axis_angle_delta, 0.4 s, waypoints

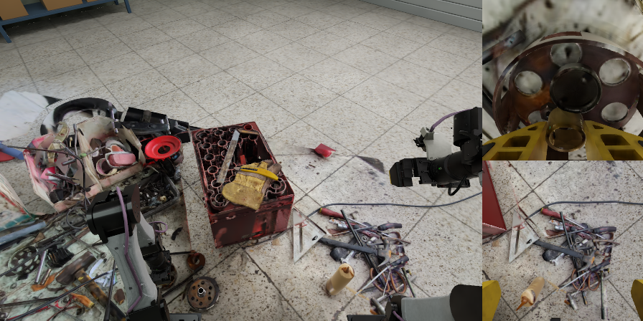R 282 -355 489, 48 1 -88, 1 -100 0, 94. L 195 375 30, -4 0 -100, 98 17 -4, 25. Camera -128 74 1007, 67 2 -74, 1 -100 -2

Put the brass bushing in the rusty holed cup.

right position: 0.0 0.0 0.0; gripper: 9.4
left position: 0.4 -0.1 0.1; rotation: -0.04 -0.93 0.36 1.4; gripper: 0.0
